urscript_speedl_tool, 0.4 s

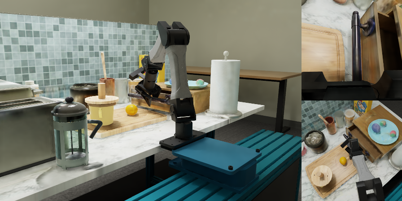R 10 283 1391, -15 79 59, 65 -37 66, 46. Camera 347, 0 19 98, 100 0 0

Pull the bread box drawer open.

speedl(in_tool([0.007, -0.035, -0.011, 0.00, 0.00, 0.00]), a=5)
rq_move(98)
